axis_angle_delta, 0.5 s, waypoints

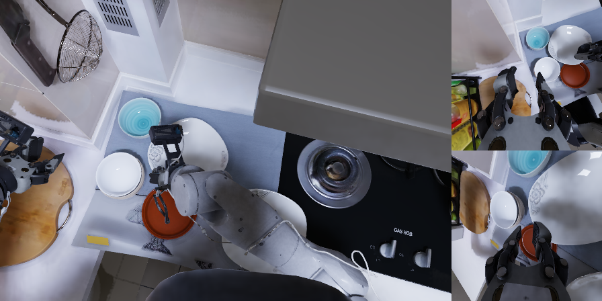R 400 202 119, 32 54 -78, 37 -83 -42, 23. L 377 414 253, 70 -20 -68, -33 -94 -7, 37. Camera 193 15 957, 32 4 -95, 12 -99 0

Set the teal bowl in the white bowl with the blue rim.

right position: -4.8 -20.1 -1.6; rotation: 0.60 0.64 -0.49 13.2; gripper: 2.4
left position: 7.3 -10.0 -8.6; rotation: 0.70 0.70 0.16 25.5; gripper: 3.2
